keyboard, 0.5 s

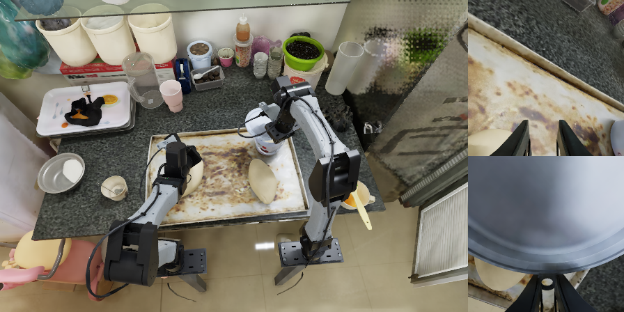R 140 778 531, -10 99 7, 85 5 53, 12. L -167 832 526, 9 52 85, 79 -56 25, 21. Camera 964, -1 86 51, 100 1 0

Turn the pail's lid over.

R> a59 f13 w24 i5 q27 j1 x12 L> d49 r3 s43 i11 e4 l26 z2
